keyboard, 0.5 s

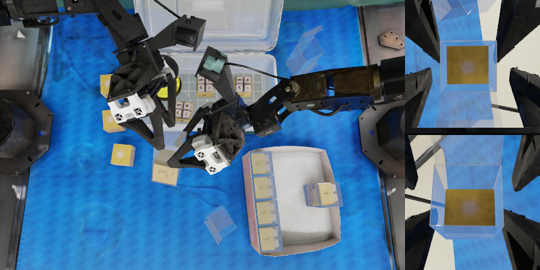R -38 478 72, -82 47 -31, 13 70 70, 50. L -62 448 104, 35 61 -71, -15 -71 -69, 62. Camera 678, 0 98 20, 100 0 0

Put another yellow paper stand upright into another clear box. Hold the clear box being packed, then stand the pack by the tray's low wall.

R> a5 r4 s20 i2 q5 j6 x11 L> a21 r35 w74 x5
